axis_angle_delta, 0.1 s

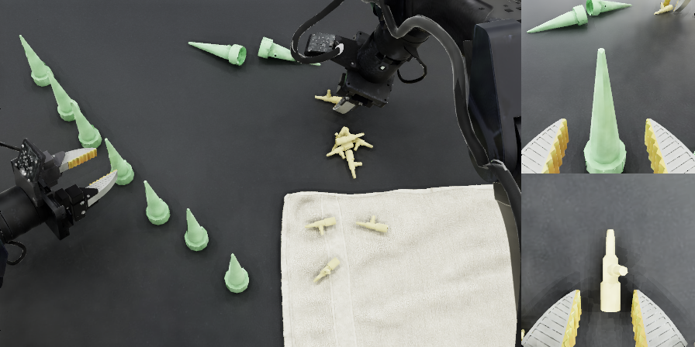R 492 -130 14, 8 32 -94, 96 -29 -1, 26. L 364 214 61, 63 -73 -25, -76 -65 -1, 41. Camera -15 1 716, 48 0 -88, -4 -100 -2

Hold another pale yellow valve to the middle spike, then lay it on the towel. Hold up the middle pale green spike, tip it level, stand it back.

right position: 0.2 0.4 -0.3; rotation: 0.08 -0.09 0.99 1.5; gripper: 2.7
left position: 1.1 -1.1 -1.1; rotation: -0.12 0.99 -0.07 1.2; gripper: 4.2
